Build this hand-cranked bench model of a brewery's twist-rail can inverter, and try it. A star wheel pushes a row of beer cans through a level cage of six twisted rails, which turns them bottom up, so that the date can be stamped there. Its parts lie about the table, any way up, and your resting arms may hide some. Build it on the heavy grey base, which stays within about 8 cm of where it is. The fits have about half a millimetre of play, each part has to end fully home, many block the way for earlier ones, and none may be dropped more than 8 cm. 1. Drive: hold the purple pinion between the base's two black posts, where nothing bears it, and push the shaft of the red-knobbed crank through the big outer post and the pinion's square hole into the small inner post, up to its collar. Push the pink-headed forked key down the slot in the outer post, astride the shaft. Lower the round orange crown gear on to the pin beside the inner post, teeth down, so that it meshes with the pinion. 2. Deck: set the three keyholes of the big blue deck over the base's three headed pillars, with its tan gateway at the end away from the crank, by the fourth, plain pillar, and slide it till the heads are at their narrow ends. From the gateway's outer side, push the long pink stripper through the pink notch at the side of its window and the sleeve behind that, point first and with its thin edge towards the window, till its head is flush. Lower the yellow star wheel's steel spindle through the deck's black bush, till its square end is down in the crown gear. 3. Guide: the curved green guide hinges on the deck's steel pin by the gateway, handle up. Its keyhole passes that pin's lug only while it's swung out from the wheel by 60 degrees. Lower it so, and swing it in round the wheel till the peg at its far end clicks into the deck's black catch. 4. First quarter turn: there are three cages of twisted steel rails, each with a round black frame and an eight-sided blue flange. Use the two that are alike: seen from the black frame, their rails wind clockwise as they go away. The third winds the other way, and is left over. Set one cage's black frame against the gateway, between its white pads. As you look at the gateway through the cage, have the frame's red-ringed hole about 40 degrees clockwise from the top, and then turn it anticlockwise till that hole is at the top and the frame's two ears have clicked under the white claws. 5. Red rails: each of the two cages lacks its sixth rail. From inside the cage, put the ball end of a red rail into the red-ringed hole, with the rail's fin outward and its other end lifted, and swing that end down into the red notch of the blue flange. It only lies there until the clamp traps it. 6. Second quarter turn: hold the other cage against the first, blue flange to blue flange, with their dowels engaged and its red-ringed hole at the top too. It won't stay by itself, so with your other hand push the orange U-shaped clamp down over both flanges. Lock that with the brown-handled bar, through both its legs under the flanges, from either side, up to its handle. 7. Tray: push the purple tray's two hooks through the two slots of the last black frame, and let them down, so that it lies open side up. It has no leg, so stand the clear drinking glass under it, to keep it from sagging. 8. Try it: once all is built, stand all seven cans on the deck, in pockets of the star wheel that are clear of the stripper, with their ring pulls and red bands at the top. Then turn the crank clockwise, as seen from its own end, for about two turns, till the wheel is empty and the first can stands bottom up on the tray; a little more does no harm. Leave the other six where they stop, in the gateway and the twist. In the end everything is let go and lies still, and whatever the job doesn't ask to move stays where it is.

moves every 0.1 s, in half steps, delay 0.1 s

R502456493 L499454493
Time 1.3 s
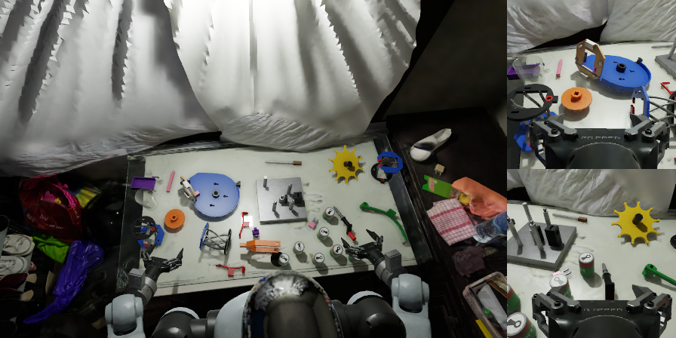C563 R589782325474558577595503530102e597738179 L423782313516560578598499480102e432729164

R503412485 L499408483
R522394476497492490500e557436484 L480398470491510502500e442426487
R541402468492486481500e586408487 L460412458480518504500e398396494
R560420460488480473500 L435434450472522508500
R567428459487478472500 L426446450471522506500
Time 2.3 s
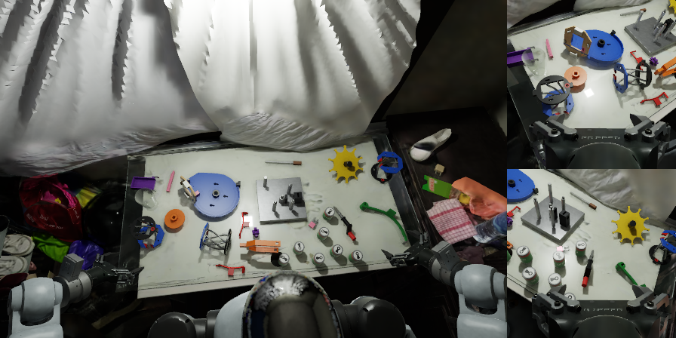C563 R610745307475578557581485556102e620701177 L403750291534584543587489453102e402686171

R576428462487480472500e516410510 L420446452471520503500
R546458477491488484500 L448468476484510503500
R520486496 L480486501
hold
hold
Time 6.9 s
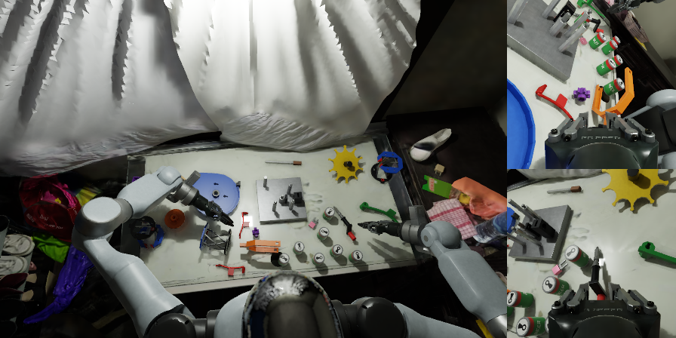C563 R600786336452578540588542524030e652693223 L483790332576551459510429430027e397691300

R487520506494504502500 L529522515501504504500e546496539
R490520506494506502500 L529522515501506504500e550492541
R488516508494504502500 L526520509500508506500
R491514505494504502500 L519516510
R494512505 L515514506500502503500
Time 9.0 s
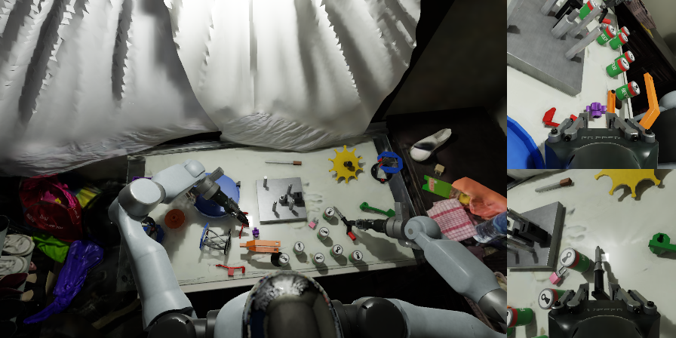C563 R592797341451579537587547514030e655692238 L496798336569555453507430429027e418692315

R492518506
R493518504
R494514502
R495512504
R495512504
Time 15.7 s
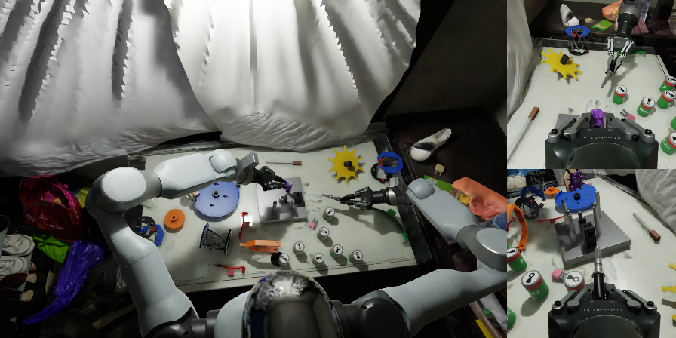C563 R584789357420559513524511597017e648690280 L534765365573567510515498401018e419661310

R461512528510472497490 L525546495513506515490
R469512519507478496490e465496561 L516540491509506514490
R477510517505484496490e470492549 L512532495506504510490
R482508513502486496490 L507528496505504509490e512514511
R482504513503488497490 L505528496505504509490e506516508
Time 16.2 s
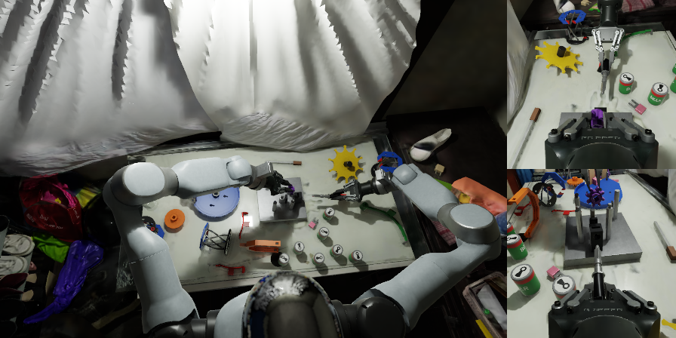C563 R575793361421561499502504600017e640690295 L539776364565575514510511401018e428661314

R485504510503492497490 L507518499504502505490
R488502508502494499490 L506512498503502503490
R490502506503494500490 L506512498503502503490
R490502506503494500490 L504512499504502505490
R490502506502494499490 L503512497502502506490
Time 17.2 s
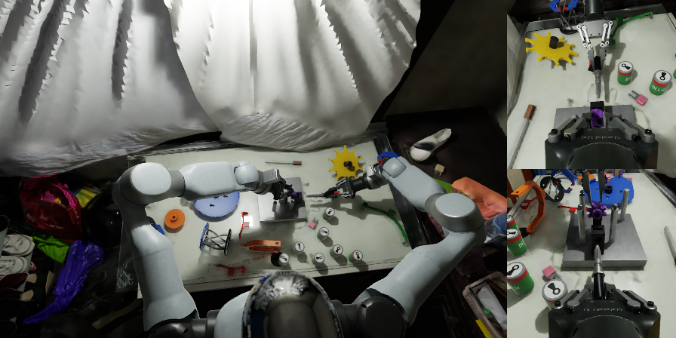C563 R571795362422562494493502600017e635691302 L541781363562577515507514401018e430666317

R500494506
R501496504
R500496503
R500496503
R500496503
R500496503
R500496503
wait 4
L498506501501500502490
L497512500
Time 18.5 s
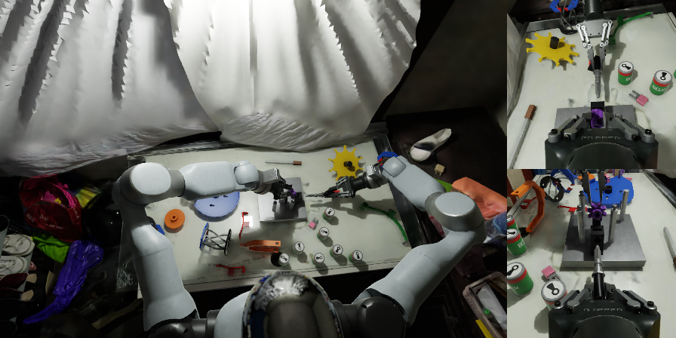C563 R571795363422562494493501600017e634691303 L541781364561577516507515401018e430666317

L497516497500500503490
L496518495
L499512498e494514502
L499506498e493512501
hold
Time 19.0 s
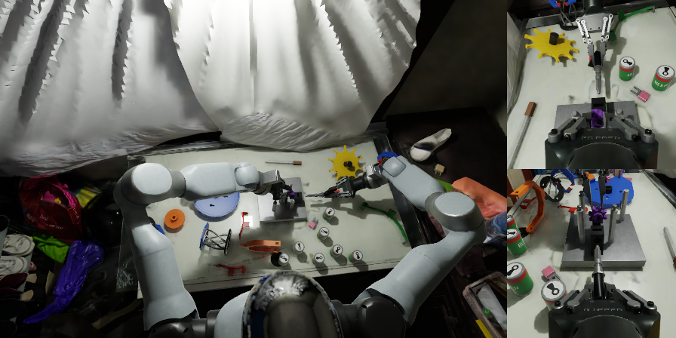C563 R571795363422562494493501600017e634690303 L540783364560578516507515401018e430667317

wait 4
L502502496
L500502494
L502502496
hold
hold
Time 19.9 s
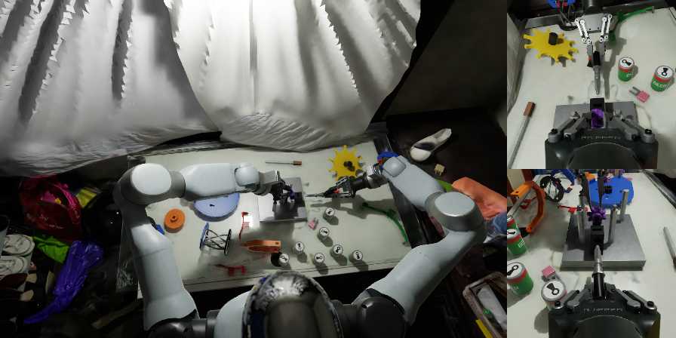C563 R571795363422562494493501600017e634690303 L540784363560578516507515401018e430668317

hold
L500504500
L500506500
L503510500
L504512502
L503510500
L500510503e491520502
L500512503e491524502
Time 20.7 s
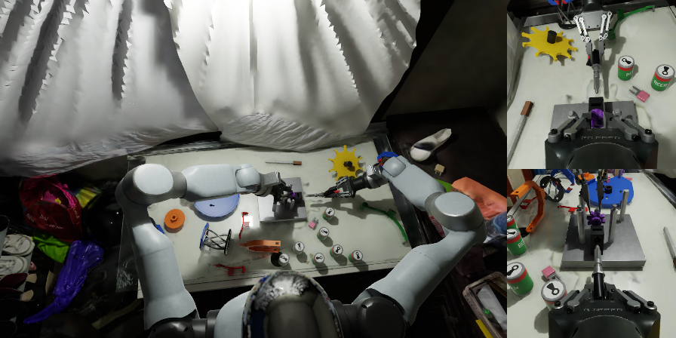C563 R571795363422562494493501600017e634690303 L541786363560578516507515401018e430669318

L500510500
L500510503
L500512503
L500512503
L500512500
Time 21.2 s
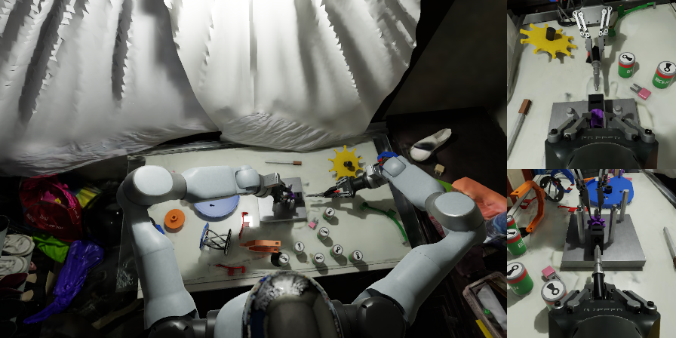C563 R571795363422562494493501600017e634690303 L541789363560578516507515401018e429673318

L498512501e493520501
L498512501e491522502
L500506500
hold
hold
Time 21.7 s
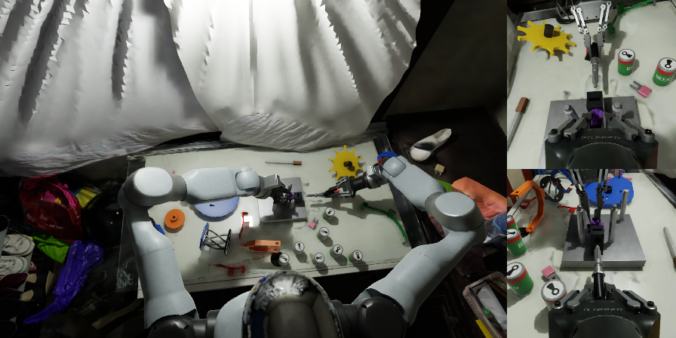C563 R571795363422562494493501600017e634690303 L541791363560578516507515401018e428676319

hold
L498500504
L498498504
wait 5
L500498503
hold
hold
hold
hold
R494500500
R492500499499500498490
R487500498
R486500499
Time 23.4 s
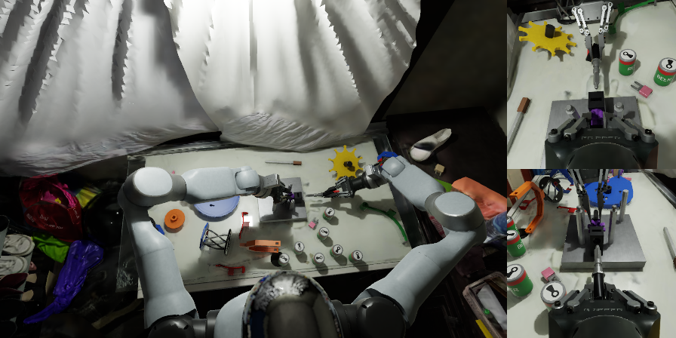C563 R570794363422562494494502600017e634690303 L541791364560578516507515401018e428676318

R487500498500498497490
R493500498
R496498498
hold
hold
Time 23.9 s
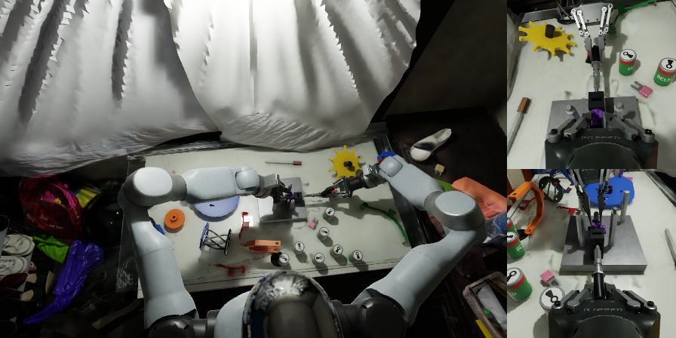C563 R568794363423563494493502600017e634689303 L541791364560578516507515401018e428676318

hold
R500502500
R497502500
R492502499
R489502499
R485500497
R482500497
R479500497
R479500497
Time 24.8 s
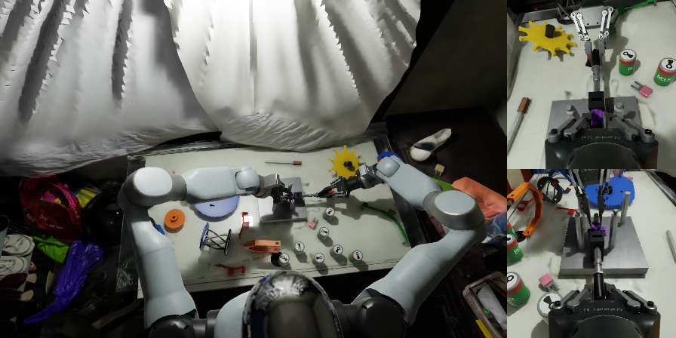C563 R565795362423563494494502600017e634689304 L541791364560578516507515401018e428676318

R480500498
R480500498
R479500497
R479500497
R479500497
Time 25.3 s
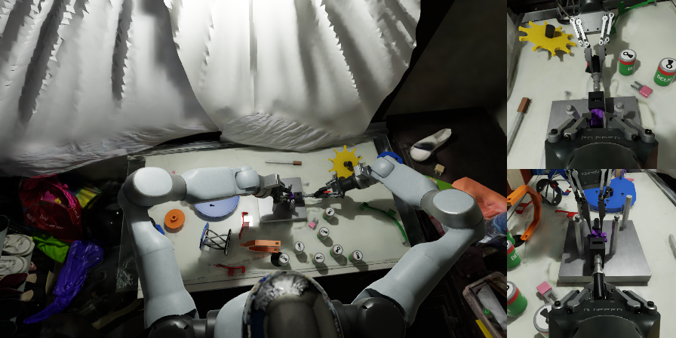C563 R560795362423563494494502600017e633688304 L541791364560578516507515401018e428676318

R479498497
R483498499
R483498499e491492511
R483498499498500501490
R486498499
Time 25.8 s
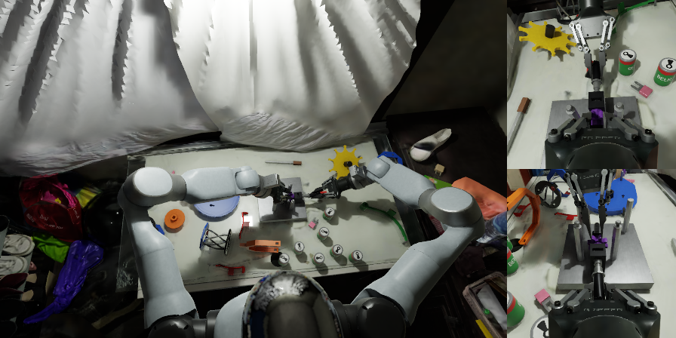C563 R556794362423563494494502600017e632687305 L541791364560578516507515401018e428676318

R483500499
R477498498
R472498498
R477498498
R483498499
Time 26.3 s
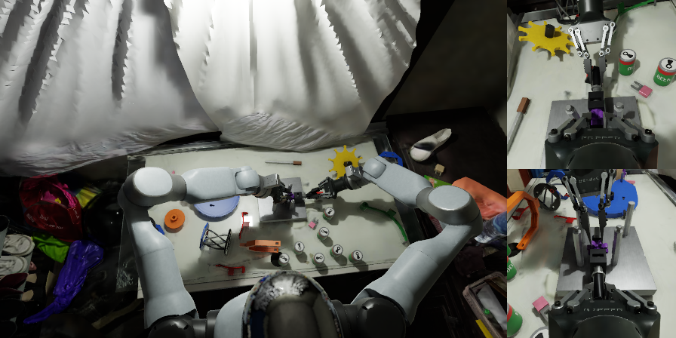C563 R552794361423563494494503600017e631687307 L541791364560578516507515401018e428676318

R486498499
R483498499
R482498500
R484498500
R483496499e489490509
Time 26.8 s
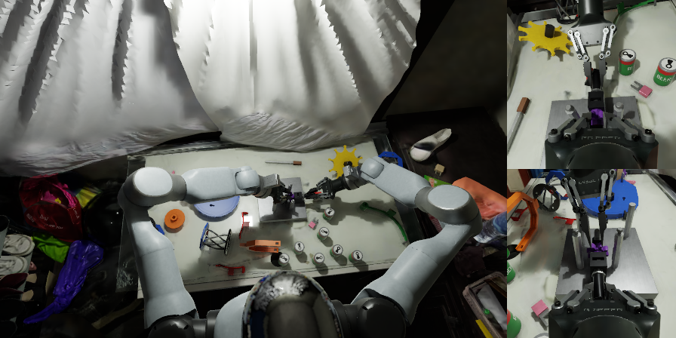C563 R551794361423564494494503600017e630686307 L541791364560578516507515401018e428676318

R480496498e488490510
R482496500
R483496499
R489498499
R490498501
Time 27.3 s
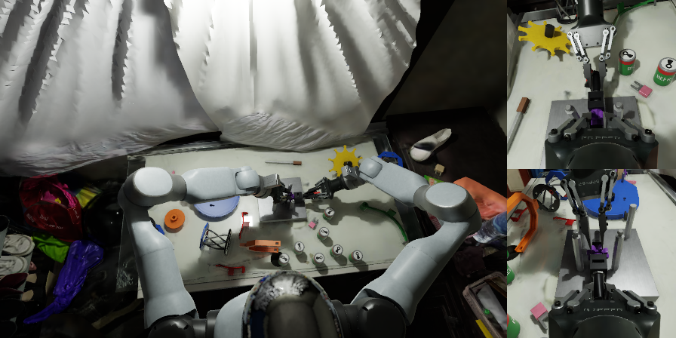C563 R549794361423564493494503600017e629685308 L541791364560578516507515401018e428676318

R490496501
R490496501
R490496501
R492498499
R492498499500500503514 L500500500501500502514
R490496501500500503508 L500500500501500502505
R492498499501500502505
L500504494
L500504494
L502504496
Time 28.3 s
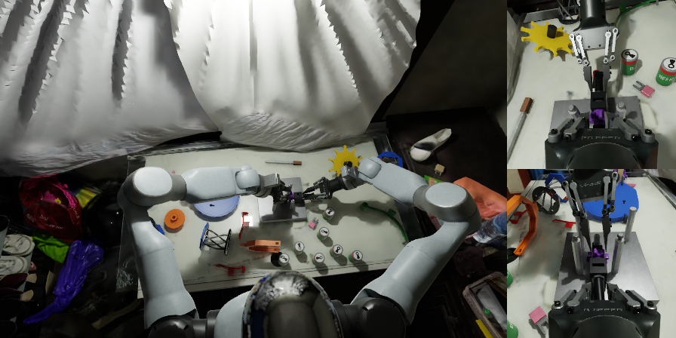C563 R548794361422563494494502600024e629685308 L540790365560578517507516402023e428675318

L502504496
R521482500 L490476495
R541464502 L478448492
R544456499504492492500 L479440497510508499500
R536456490508486485500 L486452493517518499500
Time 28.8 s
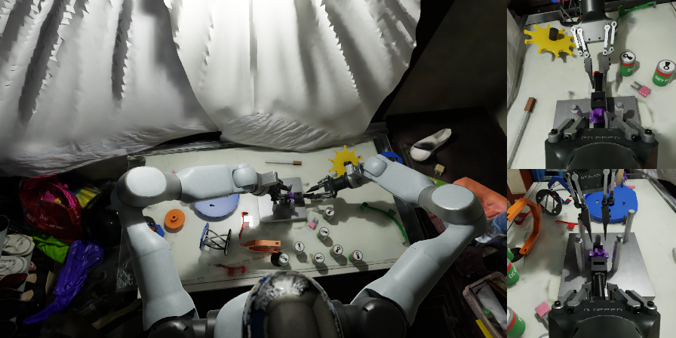C563 R555789361424565492491502600024e631681305 L537782364560578518505519402023e425671316

R516456481512480480508 L489474491521524500512
R506464474512478477508 L490486495524526501512
R498470473512476477506 L493490495526526499509
R500478472512476477500 L493488498527526501500
R501488473512476477500 L493488498525526502500
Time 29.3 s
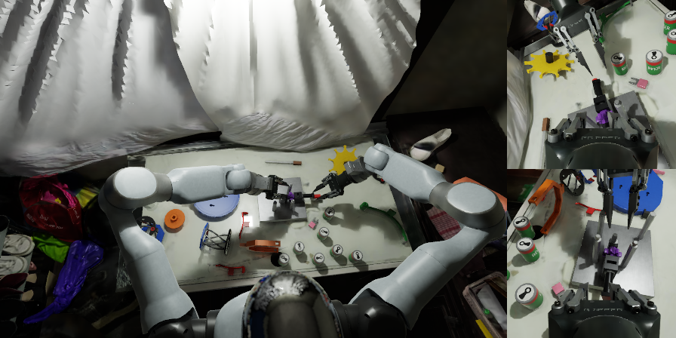C563 R558782355440579488474495596032e632671301 L536777363564574520484538409034e422666313

R501494473512476477500 L493486498526526499500e485496492
R501502470512476477500 L492488499526526499500e482500491
R501506470512476477500e492476499 L493490498524526501500
R503512469512476477500 L496488495524526501500
R500516472512476477500 L494486500526526499500
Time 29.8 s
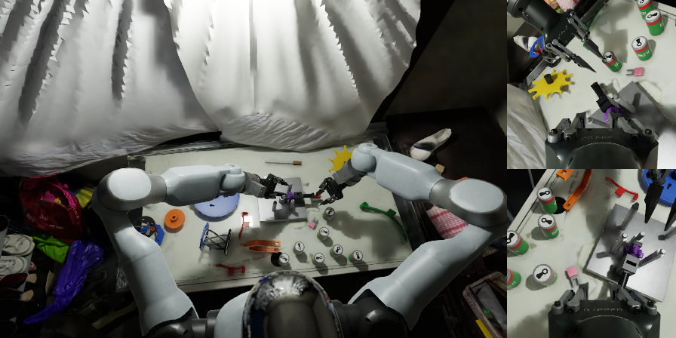C563 R561784349462591488453492588032e629662301 L535773363569569521463559428035e419664311

R500524469512476477500 L493488498526526499500
R501530467511476475500 L492490499527524501500
R503536469509478477500 L492490499524524501500
R499536474507480481500 L495492497518520500500
R501534476506484485500 L494492502516514500500
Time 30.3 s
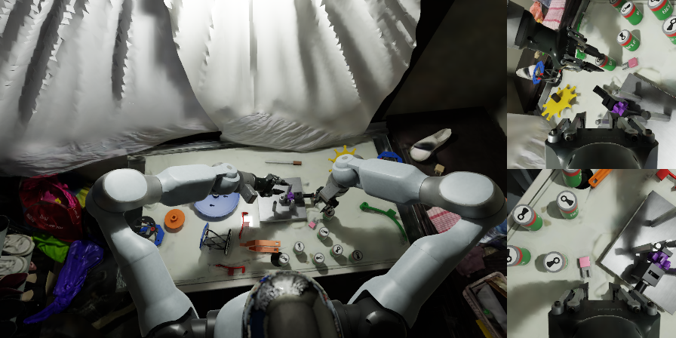C563 R563792343486599494434495575032e623658305 L534770363574564520449574456035e418662310

R503528479504488489500 L496494501513512500500
R503524482502490490500 L496496501510510499500
R502520487504492492500 L494496502508508501500
R501516489502494493500 L494498502506506500500
R501514489500496494500 L497498503506506500500
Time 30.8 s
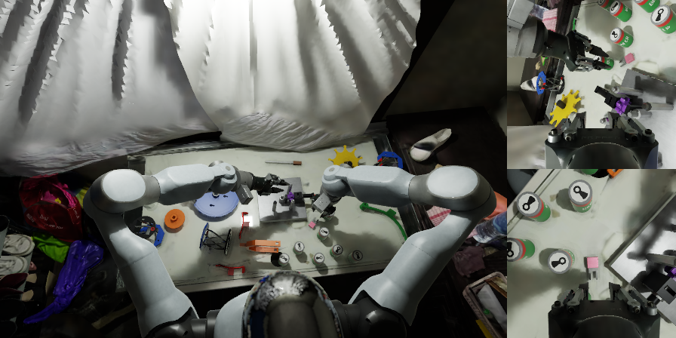C563 R564797340494600497427498569032e618657309 L533768363576562519445577468035e417661309

R501514492502496496500 L497498503506506500500
R502514490502494496500 L497498500504504499500
R504514489500494494500 L496498501504504499500e490506498
R501510492
R499506496
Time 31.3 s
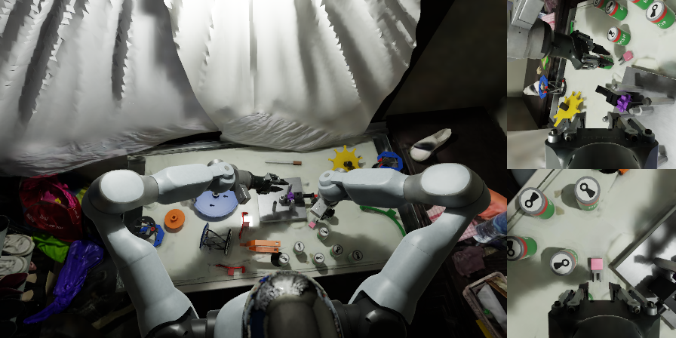C563 R565800339498600498425499566032e616658311 L532768363577561519444578473035e416662309

hold
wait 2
R502520499
R502534499
R503532497499498498500
R502526499
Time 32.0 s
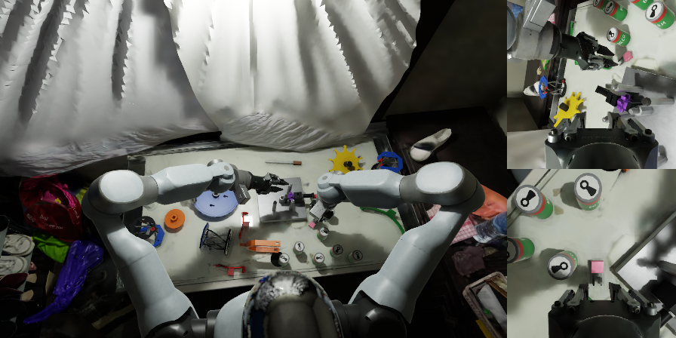C563 R564804338498600498425500566032e615660313 L532768363577561519444578473035e416662309

R500522500
R502520499
R503516500
R503514500
R503514500
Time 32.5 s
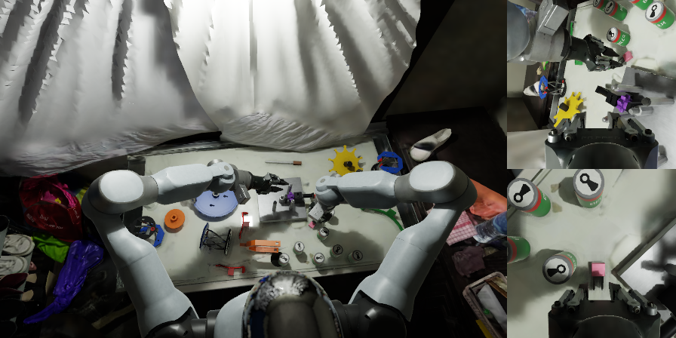C563 R565809338498600498424500565032e613663316 L532768363577561519444578473035e416662309

R502510499
R502510499
R501510502
R503508500
hold
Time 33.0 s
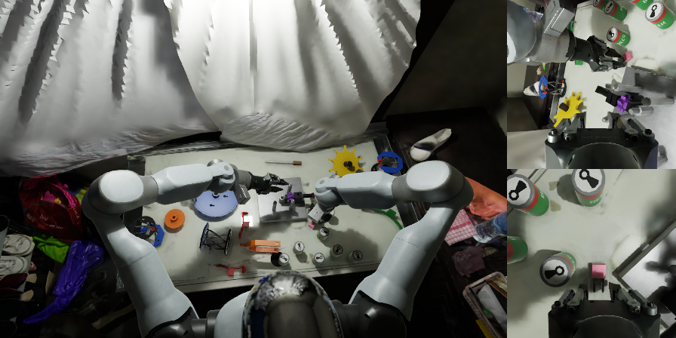C563 R565811338498600498424500565032e612665317 L532768363577561519444578473035e416662309

R500502500500500500468
R500502500500500500468
R502502499500500500479
R503502500500500500484
R502502499500500500484
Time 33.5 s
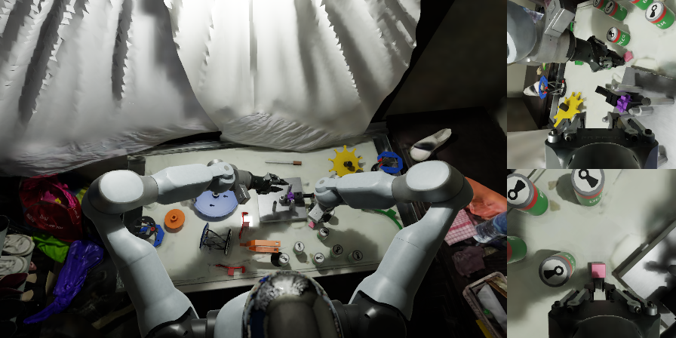C563 R564812338498600498424500565017e613664316 L532768363577561519444578473035e415662308

R502502499500500500484
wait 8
R502474499 L481484487509514498500
R500446500 L465466474516526494500
R486432509491510511490 L452460475519526492500
R476436515483518520490 L456460469519528492500
R478440529484522521490 L456462466516528491500
R476444528482522523490 L457460471516528491500
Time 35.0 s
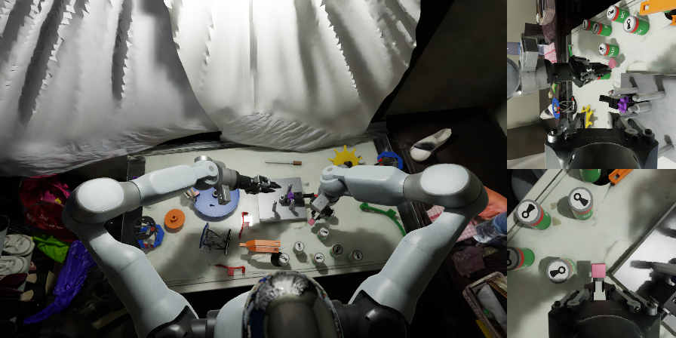C563 R561799338489599489430500571017e617660311 L523760356584554508446584499035e406662301

R475448526482522523490 L458464478519528492500
R476450528482522523490 L465462483522526492500
R475454523481522521490 L470464486522524492500
R477458525481522521490 L476468487522526492500e492492488
R475460523480520522490e517530499 L479472491525524492500e502486496
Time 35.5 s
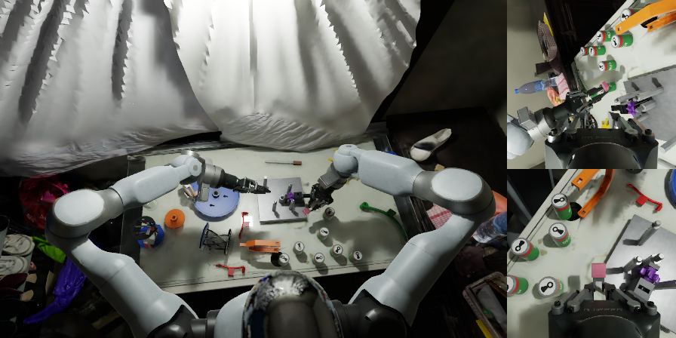C563 R552784343464590475447502584017e623664308 L513750348588547494457585531035e397664294

R477460522480522522490e517532499 L481478496526524494500
R475464523482522523490 L485480497526522494500
R477464522482522523490 L488482502526522494500
R477466519480522522490 L495484504526522494500e517484511
R478468521480520522490 L501488510529520494500e523482515
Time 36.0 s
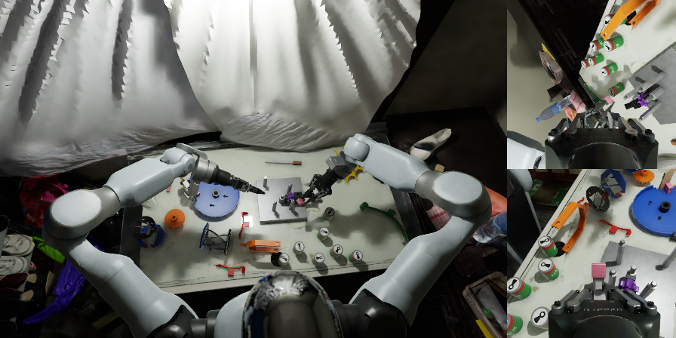C563 R546774347443576469461508592017e625670308 L509746347588545486470577556035e397663294

R476472521480520522490 L503496510530520495500
R476474521481522521490 L508500512529518497500
R477476519481522521490 L522506520530518498500
R479476518480520522490 L532508528533518501500
R480482517481520521490 L540516535531514503500
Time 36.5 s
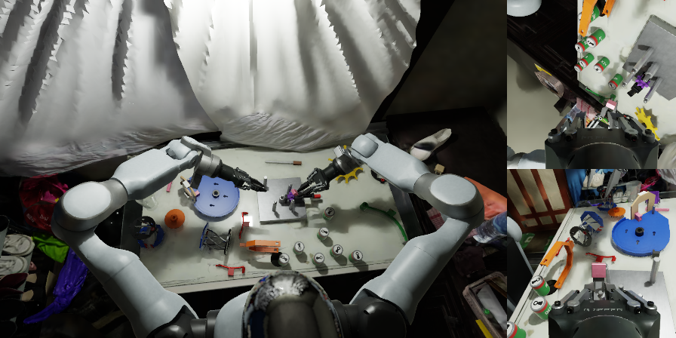C563 R538766353423556470477520595017e627677309 L512746350587547483484558580035e402661298

R482486515483518517490 L541518536527508504500
R485488510486512514490 L536520527519506504500
R488490508491508511490 L529514522515506503500
R491492508492508509490 L525512521513504502500
R492492506494506508490 L520510517511502501500
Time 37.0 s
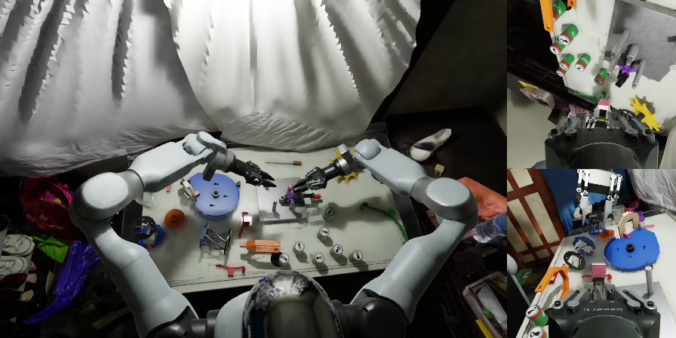C563 R534762356413541474486530594018e627683310 L521751358584553488488540591035e410662305

R495494504495506507490 L517508511510502502500
R495492504497504505490 L512508508507502502500
R495494504497504505490 L514504507506504500500
R494494502497504505490 L509504508506502500500
R496494501 L511504507
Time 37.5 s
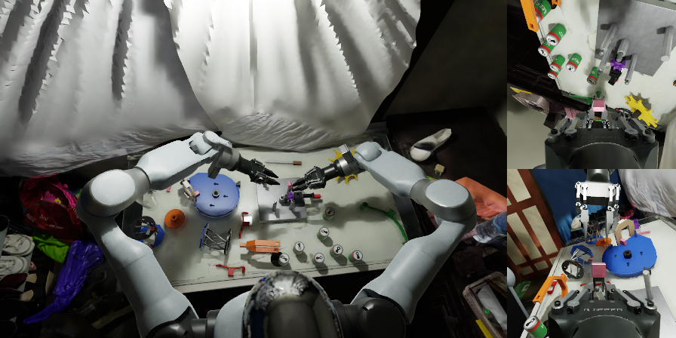C563 R533761357410536476489533594018e628685310 L524753361583555490489533594035e413662307

R495494504497502503490e495496504 L511504507506502500500
R493494504498502504490 L510504505
L505500503
hold
hold
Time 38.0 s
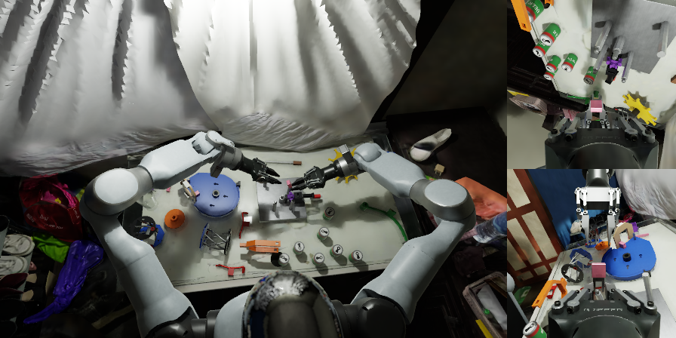C563 R532761358409535477489534594018e627685310 L525754362583555491490531594035e414663308

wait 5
L516512497
L527520495502500499500
L525520492
L519514495
L517510496
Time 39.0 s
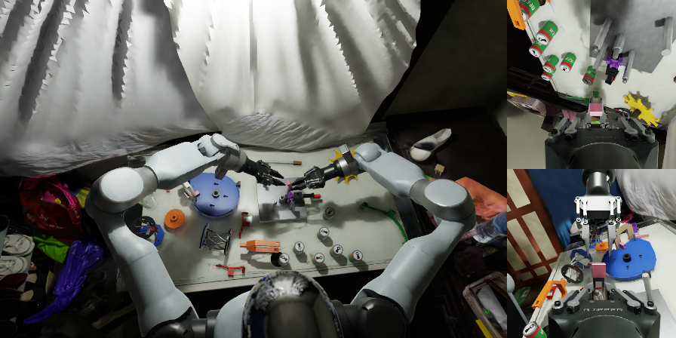C563 R532760358409534477489533594018e627685310 L530757362583555491490530595035e416664310

L517510496
L513508497
L512508498
L510506499
L510506499
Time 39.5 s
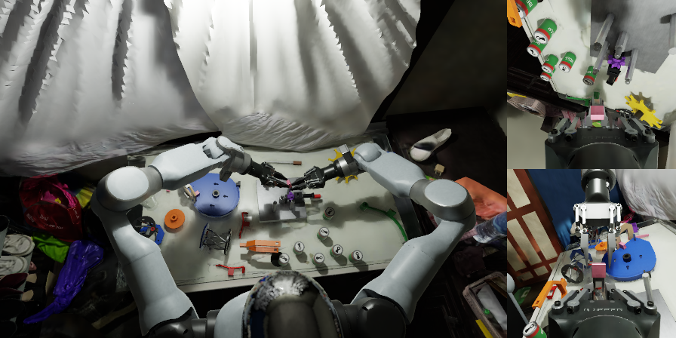C563 R532760358409534477489533594018e627685310 L533759361583555491490530595035e418666311

L510506499
L507504499
hold
L501500502500500500465
L501500502500500500465
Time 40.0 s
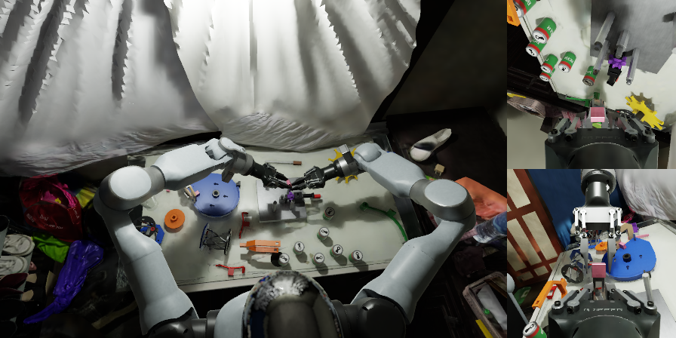C563 R532760358409534477489533594018e627685310 L535760361583555491490530595024e419666312

L500500500500500500476
L500500500500500500479
L500500500500500500479
L500500500500500500479
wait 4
R500500500500500500514
R500500500500500500508
R500500500500500500505
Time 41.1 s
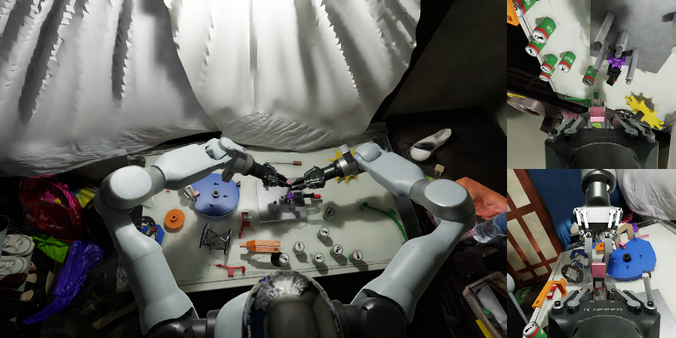C563 R532760358409534477489533594022e627685310 L535760361583555491490530595021e419666312

hold
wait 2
R514494504
R526488506
R534486513
R534488513
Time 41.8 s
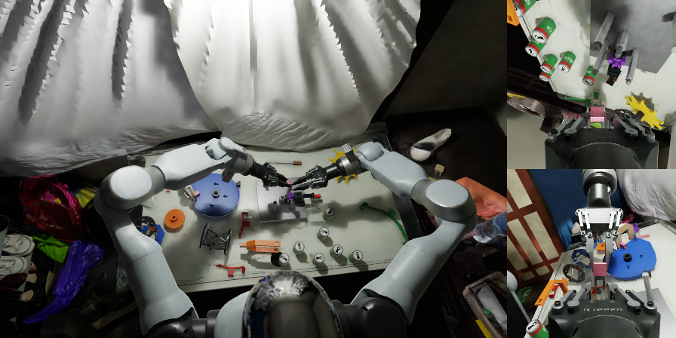C563 R536758358409534477488534593025e628685309 L535760361583555491490530595021e421666313

R536492512497506497500 L511520501508502512490
R537494510495510497500 L524540503516506526490
R539494506495512497500 L533546499519510531490
R538496505495510494500 L527546501517508530490
R535496504495512494500 L523544502518506527490
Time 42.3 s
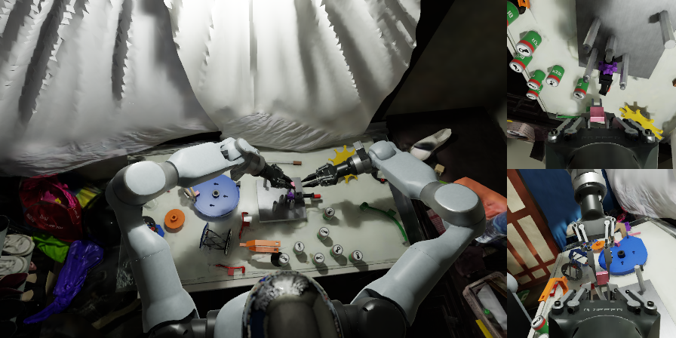C563 R545757361408536482496537593025e632683305 L540769363570571496490516598021e430662315

R529498504495512497500 L518538500514506522490
R524502501495510497500 L514530498510506518490e527508511
R514502501497506497500 L505518503506502510490e504518507
R511498501497504497500 L508512504506502508490
R513502500497504497500 L507514505506502510490
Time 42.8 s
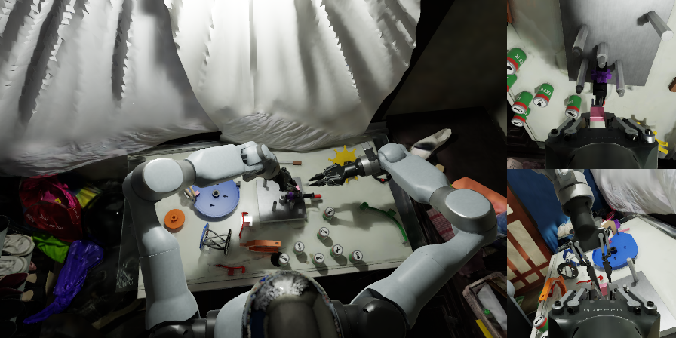C563 R549756362408538487504541591025e635682301 L544776363560580500492506599021e438662318

R514502501497506497500 L510514499505502509490
R511502501 L505510503506502508490e498520507
R508500501499504498500 L503510503505502509490e492526506
R508502501 L508510501502502506490
R511502501497504500500 L508510504504502505490
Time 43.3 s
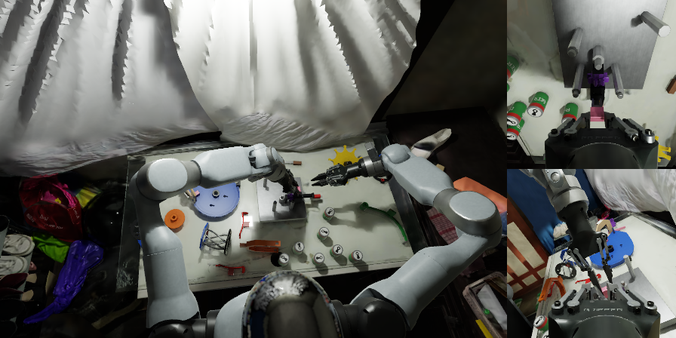C563 R552756362408539490508542590025e637681299 L545779363554584502493501600021e440664319

R510502499 L505508503504500505490
R507502499 L500506500e494514502
Le490514503
hold
hold
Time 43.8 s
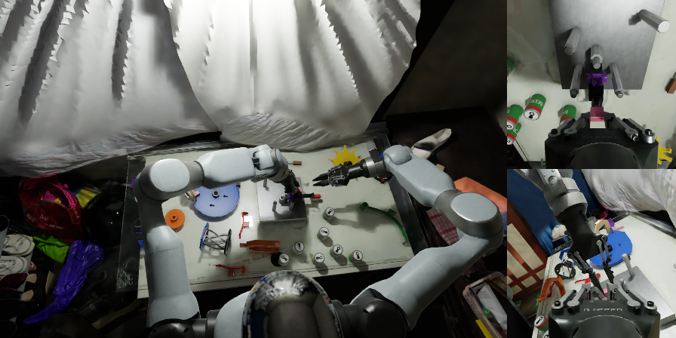C563 R553756362408539491509543590025e637681298 L546781364552585504494499600021e441666320

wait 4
L500506500
L500510500
L502512499
L501508502e490524503
L498504501e488520502
